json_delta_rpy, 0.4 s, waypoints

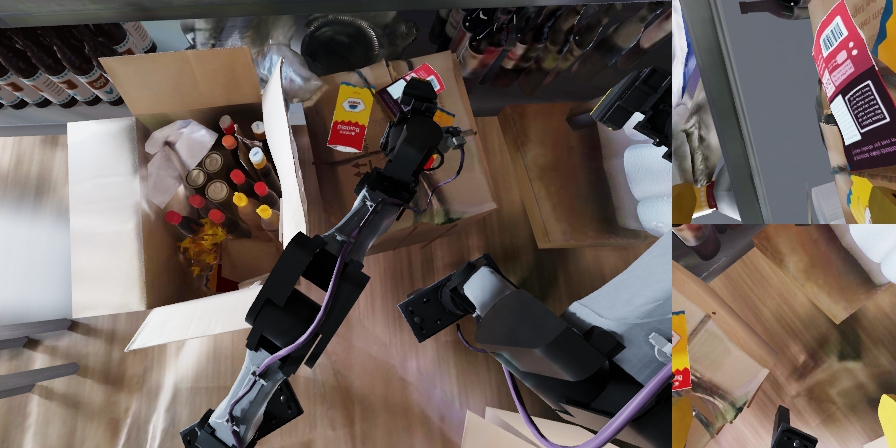R 89 -460 640, 20 -41 -89, -90 -43 -1, 93. L 363 -330 433, 75 -60 -27, -13 27 -96, 83. Camera 97 -30 1026, 20 -10 -97, -49 -87 -1

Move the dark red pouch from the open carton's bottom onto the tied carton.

{"right": {"position": {"x": 0.1, "y": 0.4, "z": -0.2}, "rotation": {"roll": -0.2, "pitch": 0.1, "yaw": 0.2}}, "left": {"position": {"x": -2.2, "y": 3.0, "z": -2.1}, "rotation": {"roll": 1.4, "pitch": 0.9, "yaw": -0.4}}}
